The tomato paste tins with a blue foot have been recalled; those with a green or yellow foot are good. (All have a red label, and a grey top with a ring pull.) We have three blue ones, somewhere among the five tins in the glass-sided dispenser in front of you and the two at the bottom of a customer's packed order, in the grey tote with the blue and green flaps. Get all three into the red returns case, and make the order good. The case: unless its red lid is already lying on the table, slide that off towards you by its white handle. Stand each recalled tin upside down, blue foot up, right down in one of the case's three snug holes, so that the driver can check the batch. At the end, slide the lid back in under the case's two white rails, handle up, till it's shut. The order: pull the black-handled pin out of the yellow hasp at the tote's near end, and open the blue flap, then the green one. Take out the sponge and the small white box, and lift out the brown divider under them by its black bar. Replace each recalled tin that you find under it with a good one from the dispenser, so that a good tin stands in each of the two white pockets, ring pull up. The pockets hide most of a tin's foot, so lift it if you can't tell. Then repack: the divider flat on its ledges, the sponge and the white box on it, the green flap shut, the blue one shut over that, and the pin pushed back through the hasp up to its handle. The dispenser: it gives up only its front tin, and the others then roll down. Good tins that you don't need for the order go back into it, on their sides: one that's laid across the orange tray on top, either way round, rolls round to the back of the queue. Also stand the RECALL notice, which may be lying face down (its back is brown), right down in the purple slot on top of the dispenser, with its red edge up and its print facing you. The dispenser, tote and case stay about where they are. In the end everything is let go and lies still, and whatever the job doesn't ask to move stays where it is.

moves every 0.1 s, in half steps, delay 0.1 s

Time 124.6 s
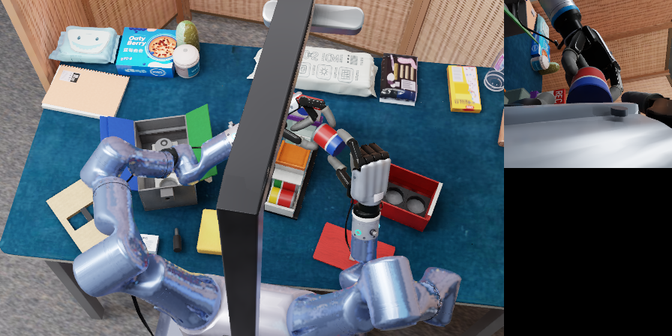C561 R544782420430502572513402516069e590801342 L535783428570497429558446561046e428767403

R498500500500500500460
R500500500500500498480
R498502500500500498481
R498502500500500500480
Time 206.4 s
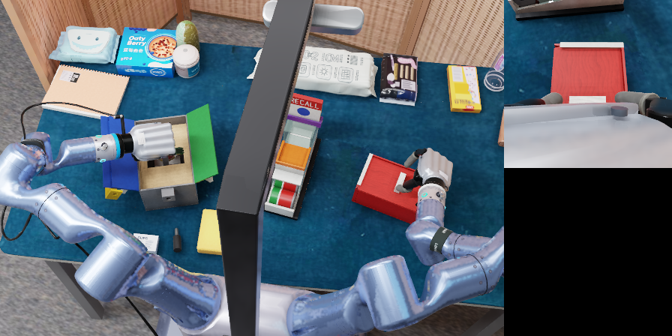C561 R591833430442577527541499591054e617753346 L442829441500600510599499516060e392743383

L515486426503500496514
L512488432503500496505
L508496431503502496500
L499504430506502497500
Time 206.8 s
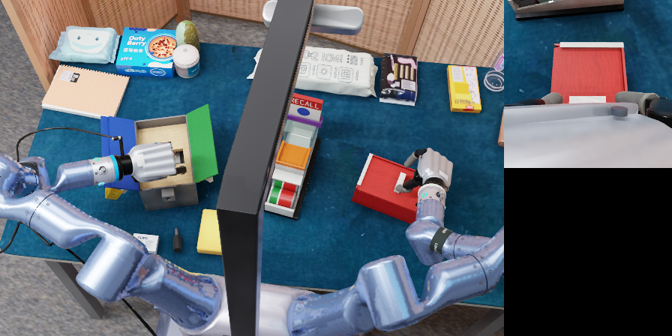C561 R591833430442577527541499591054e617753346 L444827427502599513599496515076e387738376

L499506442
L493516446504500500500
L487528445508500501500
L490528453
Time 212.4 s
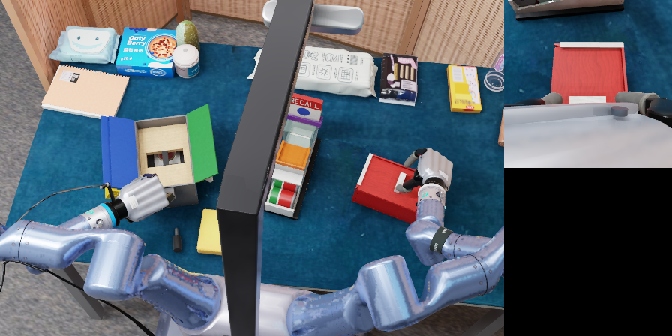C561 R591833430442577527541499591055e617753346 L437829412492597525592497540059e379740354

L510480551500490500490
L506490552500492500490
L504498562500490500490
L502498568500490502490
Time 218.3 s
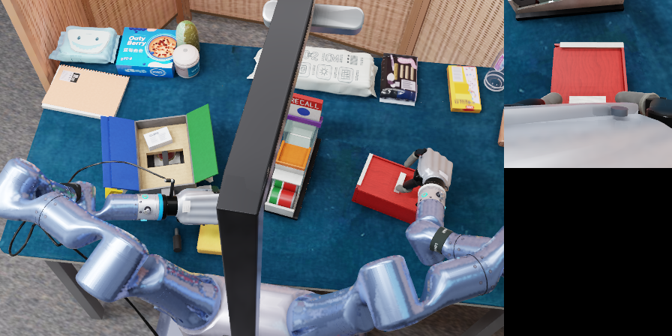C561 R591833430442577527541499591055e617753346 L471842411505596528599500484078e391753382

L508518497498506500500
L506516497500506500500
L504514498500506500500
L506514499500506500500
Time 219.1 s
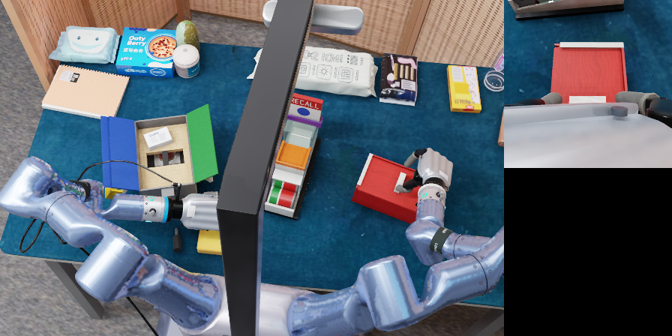C561 R591833430442577527541499591055e617753346 L474848410507596527597499477078e395758386

hold
hold
hold
L497512478
L495526456
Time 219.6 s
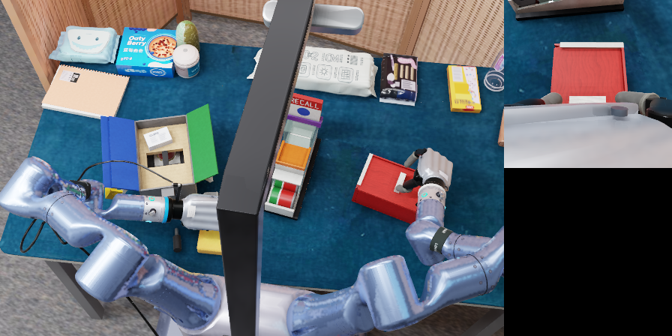C561 R591833430442577527541499591055e617753346 L474848410507596528597500476078e395759386

L495540460
L497546478
L498540496
L496534500
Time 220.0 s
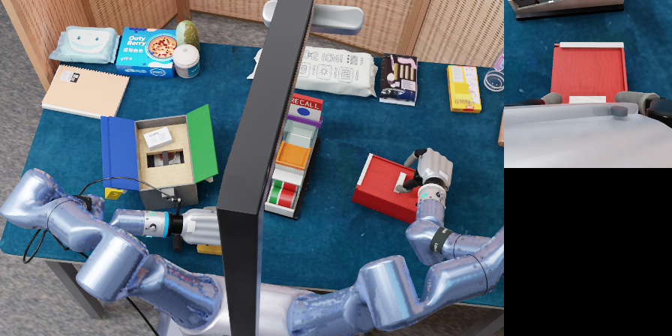C561 R591833430442577527541499591055e617753346 L474856404507596527597499476078e395765383

L496518502500500502469
L496506500500500502469
L498500500500500500486
hold
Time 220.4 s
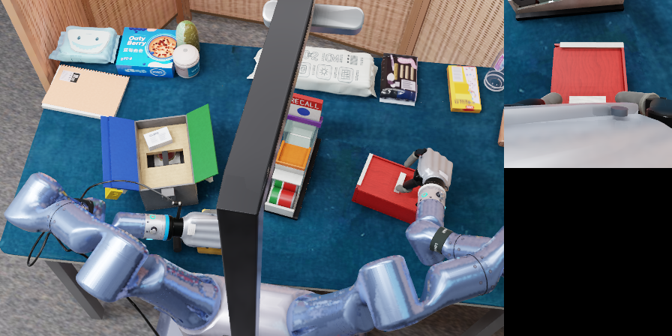C561 R591833430442577527541499591055e617753346 L473859404507596527597500476058e396768383

hold
hold
L500490500
L500480500
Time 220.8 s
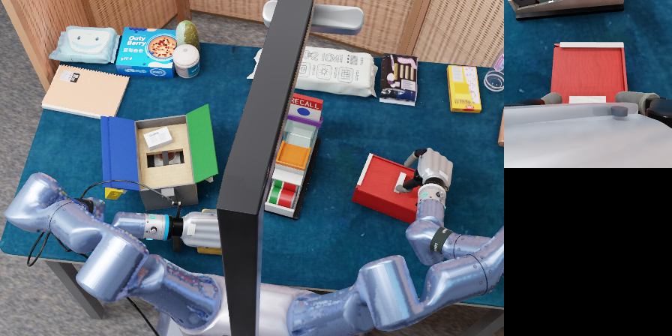C561 R591833430442577527541499591055e617753346 L473858404507596527597500476058e396767383

L500464500
L502454502
L504468501
L504488501
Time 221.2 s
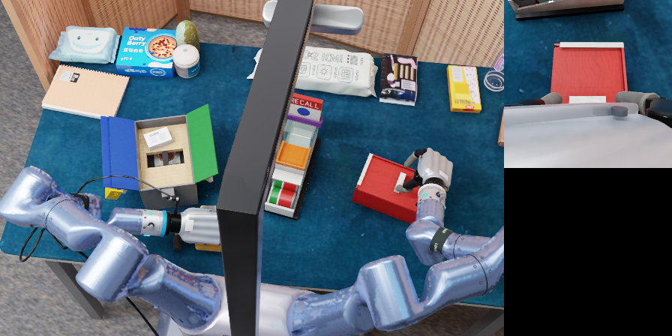C561 R591833430442577527541499591055e617753346 L473852403507596527597500476058e394762383

L502498502
hold
hold
L500498504
L500498504
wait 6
L482458500501496494500
L464418500503492488500
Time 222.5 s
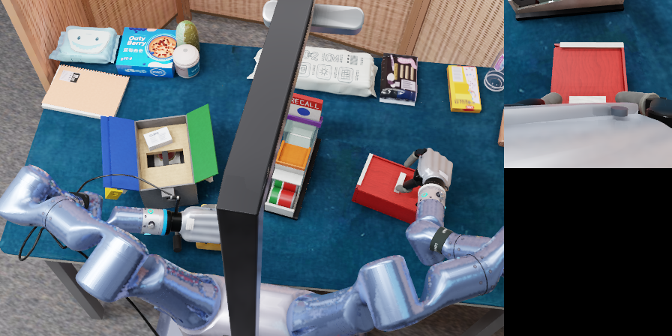C561 R591833430442577527541499591055e617753346 L473850404507596527597499476058e393760382

L458402503502490484500
L460406503502490484500
L457422513503490488500
L459434523501490492500
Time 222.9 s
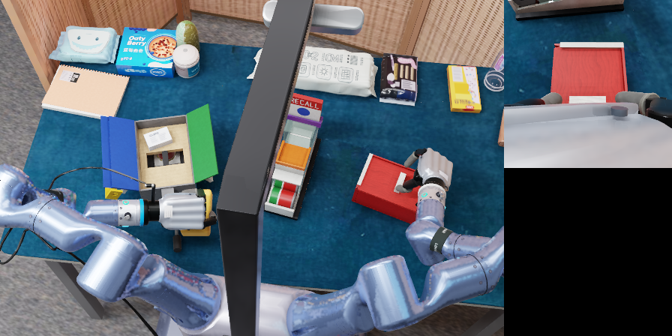C561 R591833430442577527541499591055e617753346 L464832406514594530598491483058e387749377

L458452539500488496500
L460466549500488500500
L472484534500494502500
L477494541500496504500
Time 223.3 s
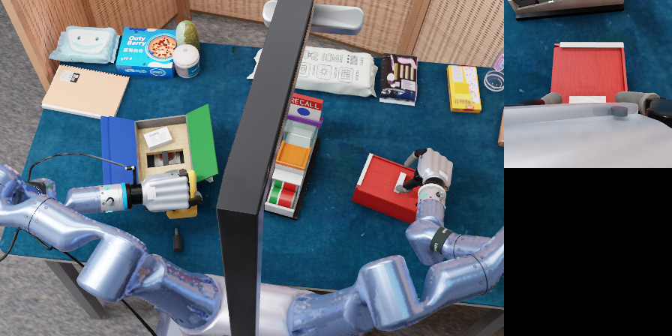C561 R591833430442577527541499591055e617753346 L456823413514594531599489491058e386741375

L472500554499494506500
L471500556499494506500
L472508554499494506500
L473514562499494508500
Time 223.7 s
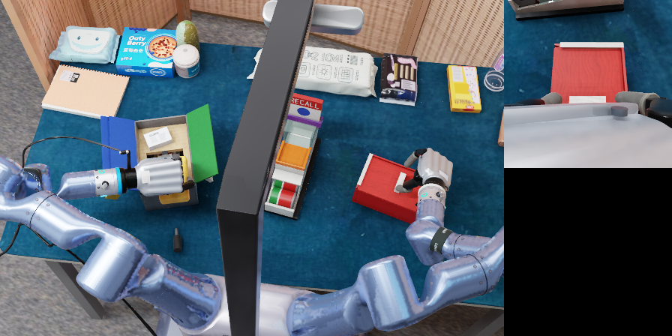C561 R591833430442577527541499591055e617753346 L451823423509595529600492495058e388740377

L472516564497494510500
L473526562497494510500
L473538560499494510500
L481552539499496508500
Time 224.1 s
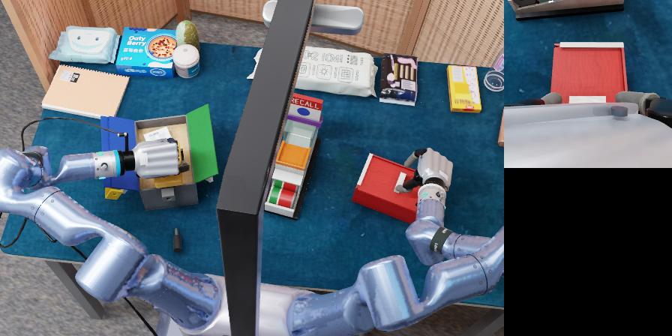C561 R591833430442577527541499591055e617753346 L446827435503596528600497499058e391743382

L486556520
L495550505
L494538501
L496520499500500500529
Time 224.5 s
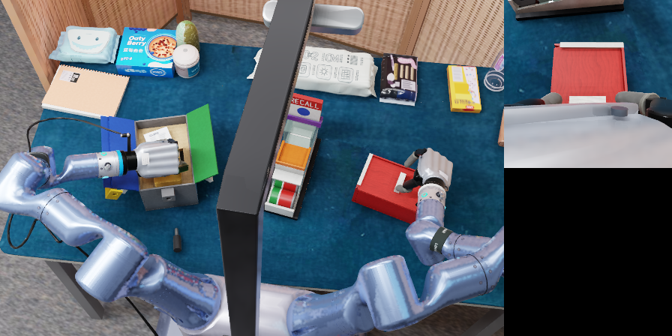C561 R591833430442577527541499591056e617753346 L445837439500596528600500500058e393752384

L496508497500500500529
L498502496500500500514
L498504496
L498504496
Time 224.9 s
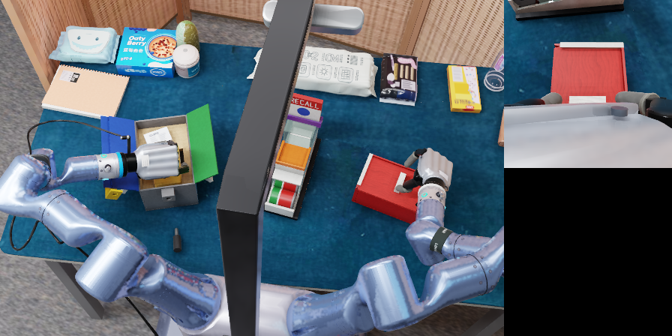C561 R591833430442577527541499591056e617753346 L444838439500596528600500501073e393753384

L500502496
L500484498
L500466498
L500450498
L501442496
L504464498
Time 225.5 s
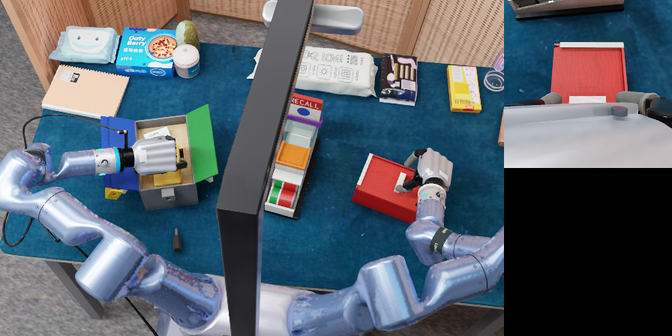C561 R591833430442577527541499591056e617753346 L444830439500596528600500501073e392747384

L504490498
L501502496
hold
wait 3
R473498491499496506491 L494490499495496493473
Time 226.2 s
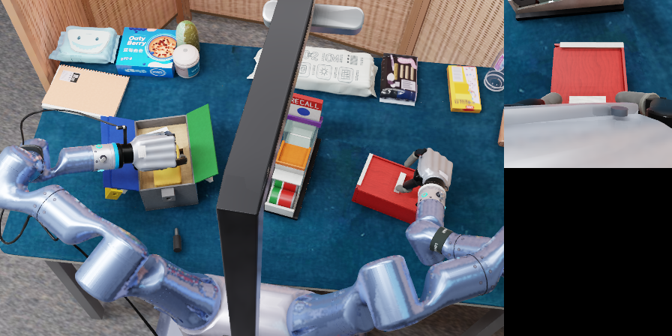C561 R591833430442577527541499591056e617753346 L444827439500596528600500501073e391743383

R443494481499490512491 L488478497490490483473
R430492474500486516500 L482472500489488479488
R458496483501490510500 L488482499494494487500
R458498483501490510500 L488482501496494486500
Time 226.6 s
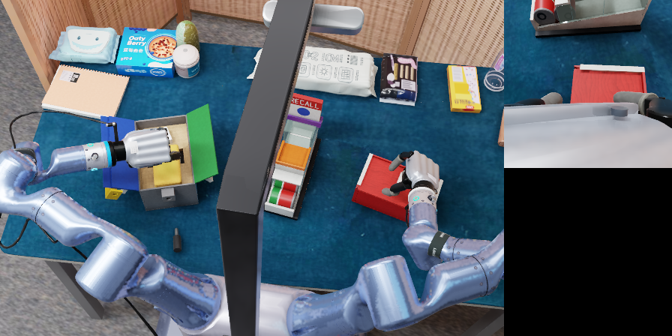C561 R581832427434572523535502594053e617753345 L442824438509597522599490506051e390745381

R443496477500488514500 L488476499492490483500
R428496473500484516500 L484472500491488479500
R456498483499490510500 L488480501494492487500
R455498481499492510500 L488482501494494487500
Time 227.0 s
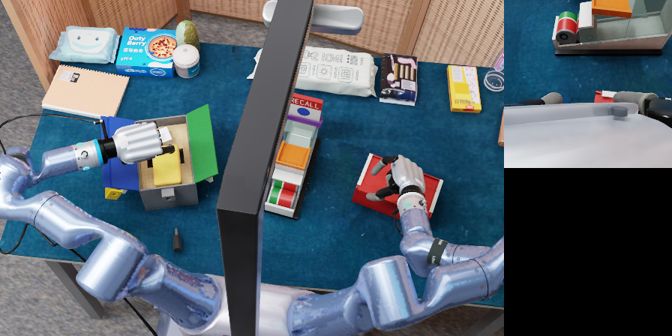C561 R570831423426565518526504596053e618755343 L440819438519597517597479513051e389746379

R443494477502490514500 L486476500492492483500
R428494473500486518500 L482472500492488481500
R456498483499490510500 L488482499494492487500
R454498485501490510500 L490482499494492487500
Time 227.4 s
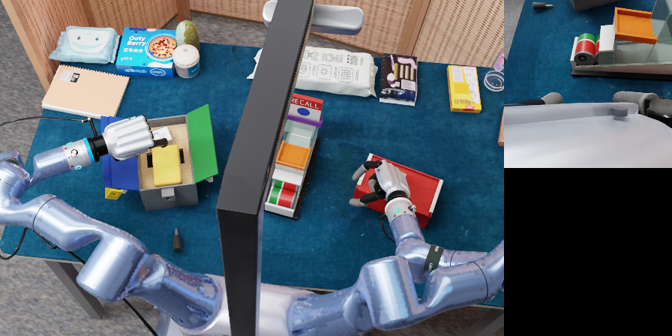C561 R559830419420558512519505598053e618757342 L437815438529595512593469521051e388748377

R441496483502486514500 L488476499492490481500
R427498477500484518500 L484470500491488479500
R456500485499490510500 L488482499496494486500
R454502489499490510500 L488484499494494487500
